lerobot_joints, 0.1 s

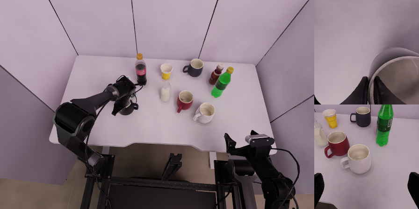R joints 1 1 -30 6 63 -7, 101 -276 268, 86 15 -49, 16 -99 -2, 100. L joints -27 94 -57 18 64 -106, 261 236 117, 2 27 -96, 93 -37 -8, 6. Camera -125 46 925, 46 0 -89, 5 -100 2
{"right_j1.pos": 1.0, "right_j2.pos": 0.9, "right_j3.pos": -29.7, "right_j4.pos": 6.3, "right_j5.pos": 63.3, "right_j6.pos": -7.2, "right_grip.pos": 100, "left_j1.pos": -27.4, "left_j2.pos": 93.7, "left_j3.pos": -57.2, "left_j4.pos": 17.7, "left_j5.pos": 64.2, "left_j6.pos": -106.4, "left_grip.pos": 6}

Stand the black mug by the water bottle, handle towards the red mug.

{"right_j1.pos": 1.0, "right_j2.pos": 0.9, "right_j3.pos": -29.7, "right_j4.pos": 6.3, "right_j5.pos": 63.3, "right_j6.pos": -7.2, "right_grip.pos": 100, "left_j1.pos": -27.6, "left_j2.pos": 96.6, "left_j3.pos": -55.9, "left_j4.pos": 17.3, "left_j5.pos": 61.6, "left_j6.pos": -113.0, "left_grip.pos": 0}
